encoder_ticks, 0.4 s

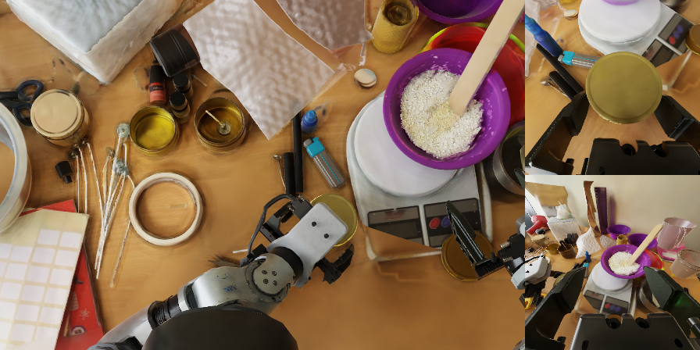R joints -7 -21 -58 -36 5 53 79, 237 -277 179, 88 36 -30, 38 -93 -2, 82. L joints -36 7 -50 -13 -40 60 30, 228 -110 17, 50 -56 -67, -75 -66 -1, 80. Camera 105 -20 954, 21 -1 -98, -4 -100 0
1966,1807,1385,1639,2110,2651,2945,82,1641,2130,1479,1896,1590,2727,2392,80

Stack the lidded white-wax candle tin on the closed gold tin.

1966,1807,1385,1639,2110,2651,2945,82,1629,2122,1468,1943,1611,2686,2370,40
